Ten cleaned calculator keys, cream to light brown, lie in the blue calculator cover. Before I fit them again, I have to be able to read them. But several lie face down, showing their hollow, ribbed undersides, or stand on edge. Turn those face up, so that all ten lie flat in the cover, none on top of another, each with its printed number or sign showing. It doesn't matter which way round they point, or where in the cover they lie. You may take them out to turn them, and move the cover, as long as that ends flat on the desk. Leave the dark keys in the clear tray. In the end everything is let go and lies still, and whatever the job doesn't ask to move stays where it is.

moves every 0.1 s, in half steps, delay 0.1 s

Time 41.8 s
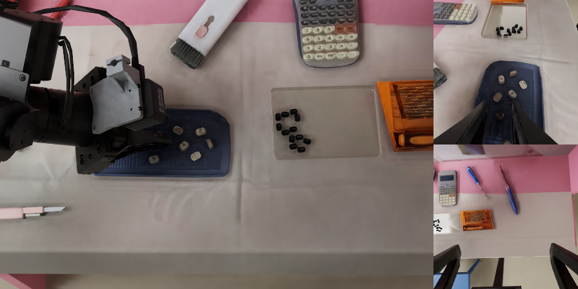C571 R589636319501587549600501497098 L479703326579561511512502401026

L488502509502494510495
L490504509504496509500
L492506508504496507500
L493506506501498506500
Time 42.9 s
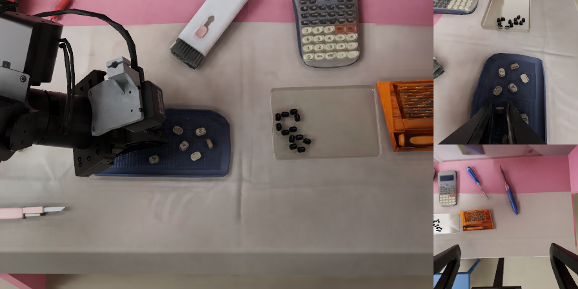C571 R589636319501587549600501497098 L477706326576564511514500401018

L495530495493500506500
L495530495493500506500
L494532493491500506500
L500500500500500500500
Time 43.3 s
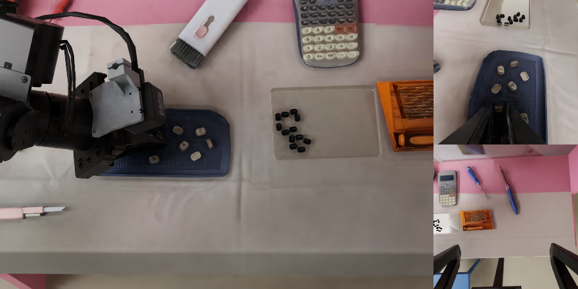C571 R589636319501587549600501497098 L477707326576564510514499401018

hold
hold
hold
L500502500500500500487
L500502500500500500487
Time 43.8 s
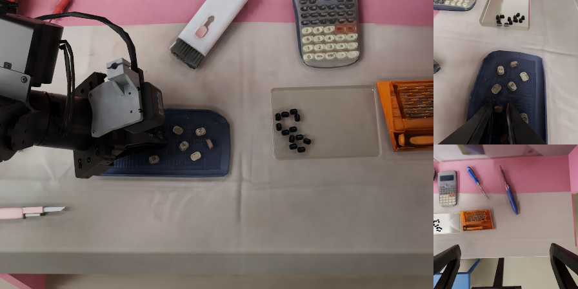C571 R589636319501587549600501497098 L477707326577563510514499401014

L500502498500500500495
hold
hold
hold
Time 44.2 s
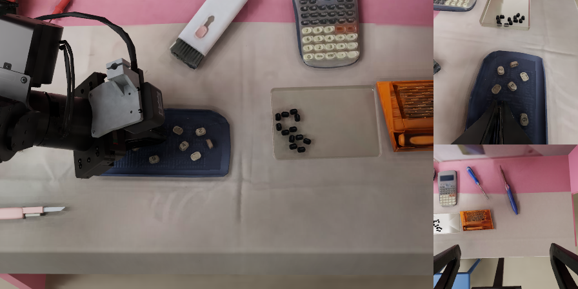C571 R589636319501587549600501497098 L477707326577563510514499401006

L501474506508500498500
L503448512516500496500
L505448511513494509500
L505464505504486524500
L507484502492470558500
L514488507483458582500
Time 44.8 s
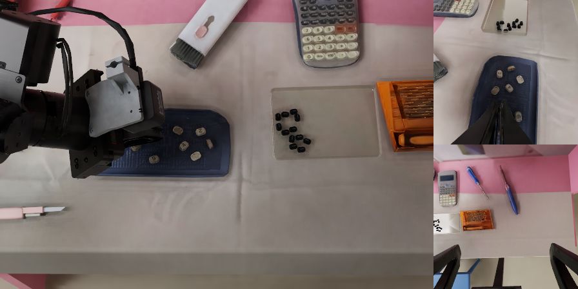C571 R589636319501587549600501497098 L477703324571569511516499401006

L514480521483450597500
L506480533485444605500
L500498531478440609500
L498512525472440610500
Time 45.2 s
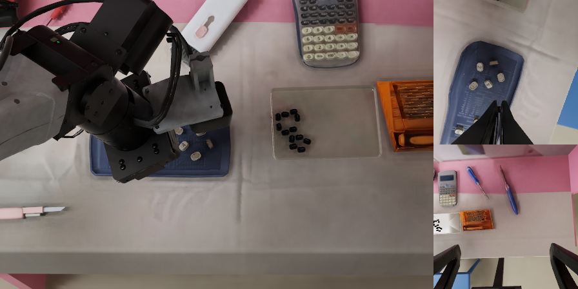C571 R589636319501587549600501497098 L480701318526597500532491406006

L500514527480448592500
L505518530487458571500
L501522522494472549500
L503524520500482533500
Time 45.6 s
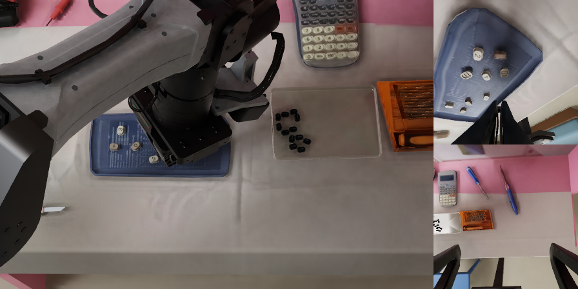C571 R589636319501587549600501497098 L480703318478595478556493417006

L503520512501490520500
L502514510503496514500
L504508509504500509511
L504506507504502509511
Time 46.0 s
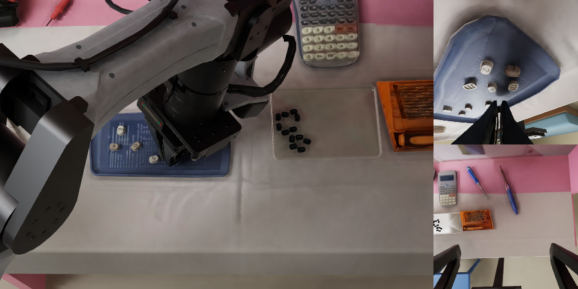C571 R589636319501587549600501497098 L479706318471592473562496421008

L504504507504502507507
L504504507504502507500
L502504508506502507500
L502504508506502507500
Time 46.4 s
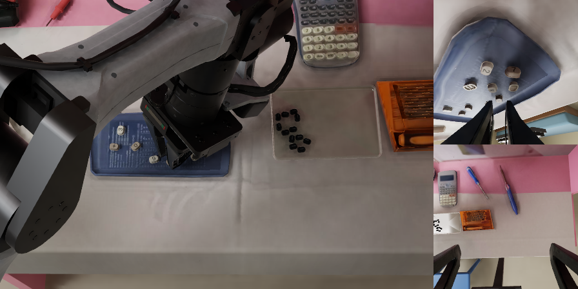C571 R589636319501587549600501497098 L480706318471592473562497422016

L507482511511502501500
L510460514516502496500
L512448516519502493500
L515434519520502491500
L513440519525514484513
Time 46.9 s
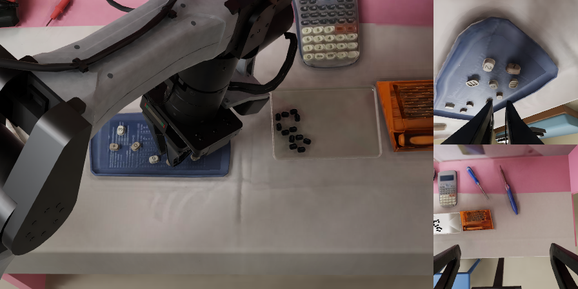C571 R589636319501587549600501497098 L480704319472593475562497422016

L511452520527524477513
L507466521533548459506
L501476520536570448500
L496476516534586440500
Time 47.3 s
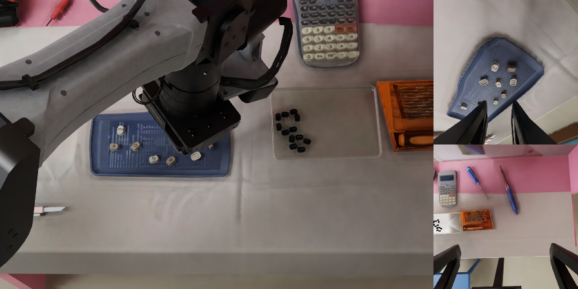C571 R589636319501587549600501497098 L483700323490599494552500415028

L491474513527592435500
L494478510520598433500
L503482503516604430500
L512488499509608428500
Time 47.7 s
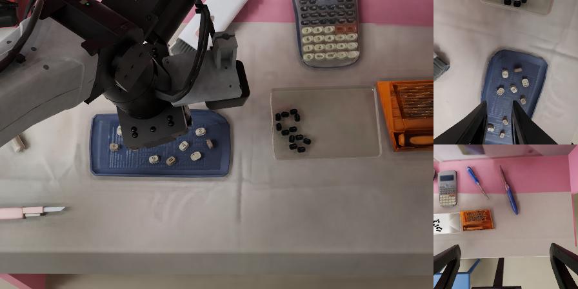C571 R589636319501587549600501497098 L481698328526596507516503401028

L520486499503610423500
L526500498497596431500
L531514500493582440500
L532512504497558453500
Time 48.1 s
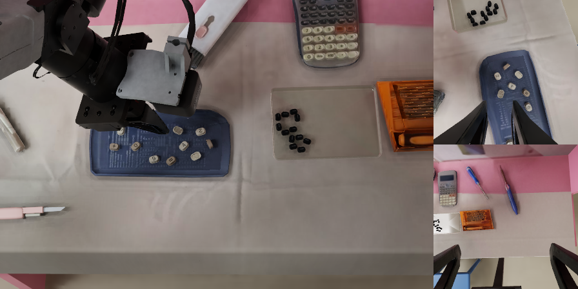C571 R589636319501587549600501497098 L480700328554582483473498404028

L527512510501540465500
L519508510502524477500
L515508509500514485500
L511502510501508489500
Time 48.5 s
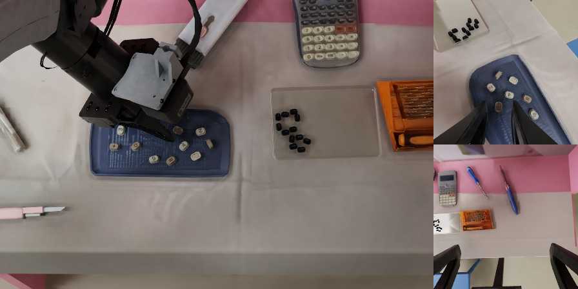C571 R589636319501587549600501497098 L482704327562572468454500411028

L509498510500504494500
L507498511500502494500
L507498511
L506500509
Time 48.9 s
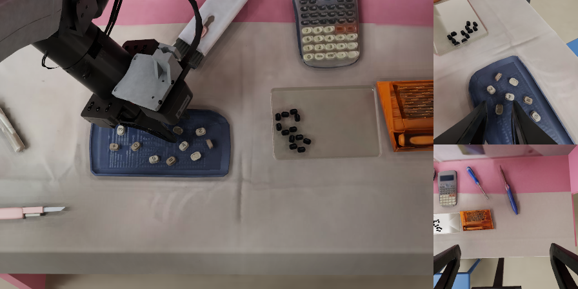C571 R589636319501587549600501497098 L483704327562571468453501412028

L506500509
L504500509
L504500509
L504500509
L504500509
L504500509
L504500507
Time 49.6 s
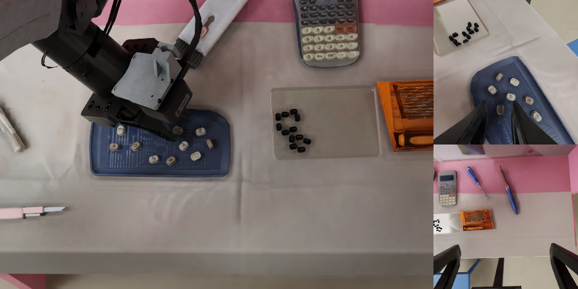C571 R589636319501587549600501497098 L483704327563571468453502412028

L504500507
L504500507
L503500505
L503500503
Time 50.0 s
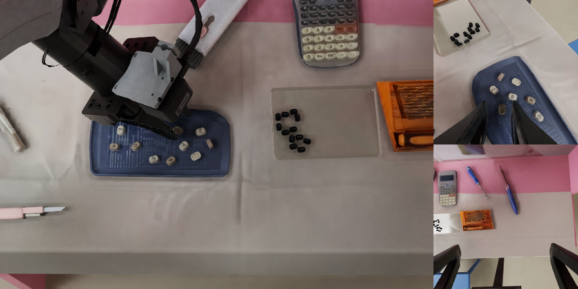C571 R589636319501587549600501497098 L483704328563570468453502412028

L503500503
L503500503
L503500503
hold
L503500503
L503500503
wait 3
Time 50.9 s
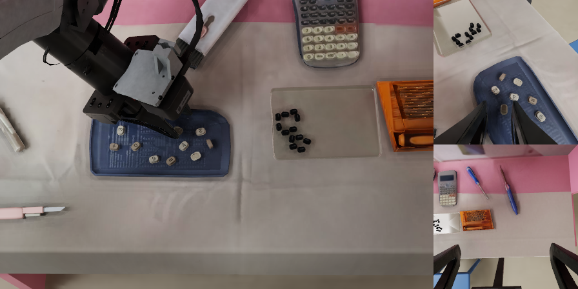C571 R589636319501587549600501497098 L483704328564570468453502412028

hold
L498506499499502502487
L495512495497502505487
L493514496498502507493
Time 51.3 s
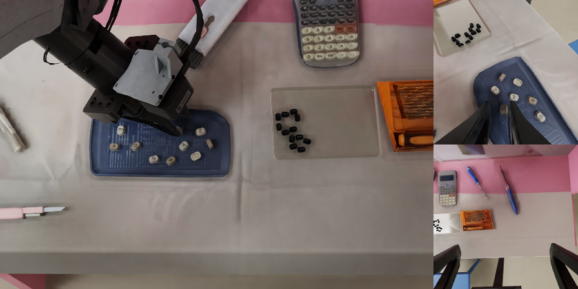C571 R589636319501587549600501497098 L483704328563570467453501412019

L493516496498500507500
L493520498498500507500
L493520498498500507500
L493522496498500507500
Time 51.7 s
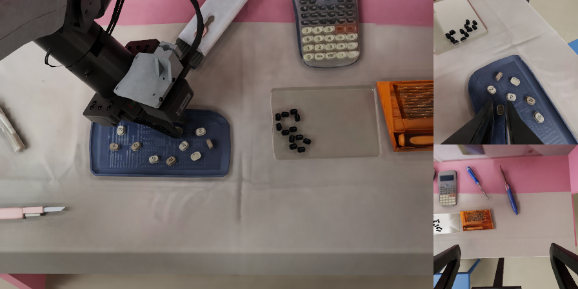C571 R589636319501587549600501497098 L483706327562570465452499412016

L493520496498500507500
L493520498498500507500
L493522496498500507500
L492528494496500507500
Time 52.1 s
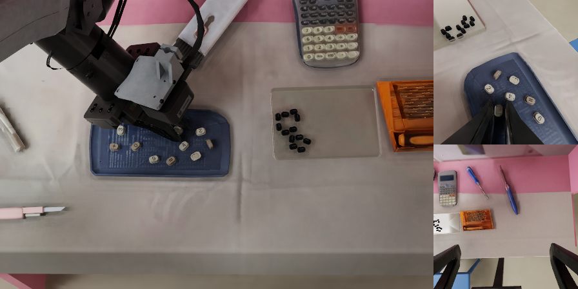C571 R589636319501587549600501497098 L483707327562570464452497412016

L500500500500500500500
hold
hold
hold
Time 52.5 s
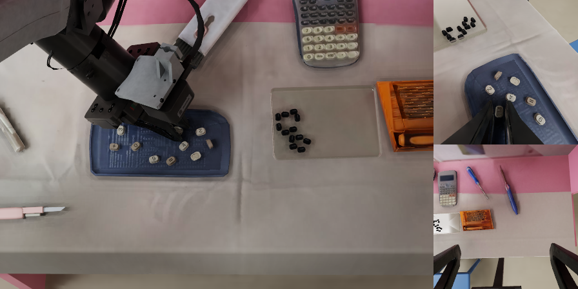C571 R589636319501587549600501497098 L483707327563569464453497412016

L498502500500500502489
L500502500500500502489
hold
hold
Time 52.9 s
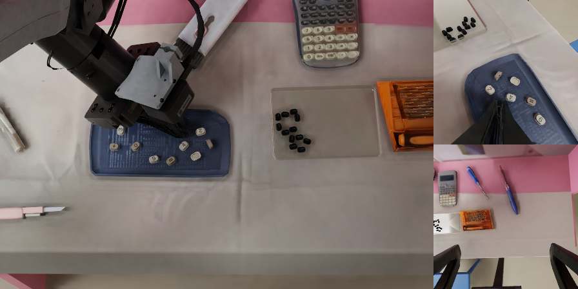C571 R589636319501587549600501497098 L483707327563569464453497412006

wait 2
L501474506510500498505
L503446512517500496500
L502448510522492507500
L500452510526486520500
L489470499528466555500
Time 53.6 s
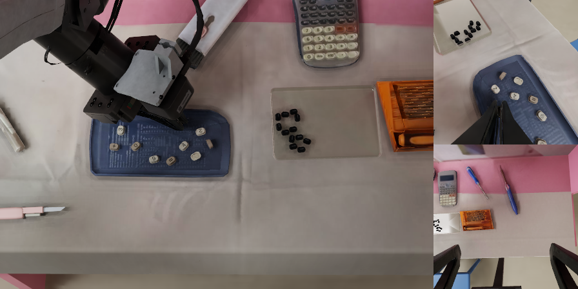C571 R589636319501587549600501497098 L483703329563572470454503411006

L484492485525448582500
L475502483524434603500
L464504497526424613500
L453506512524422620500
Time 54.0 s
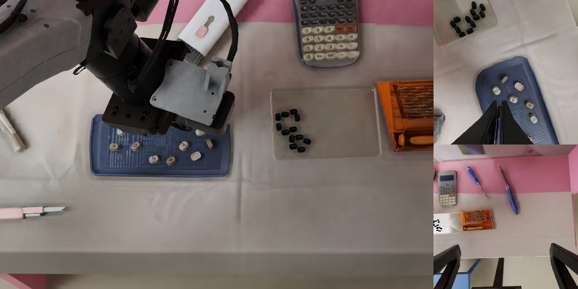C571 R589636319501587549600501497098 L485702325534593488467500406006

L458498531530422620500
L464512538526434605500
L467520535526446588500
L475520531523462560500
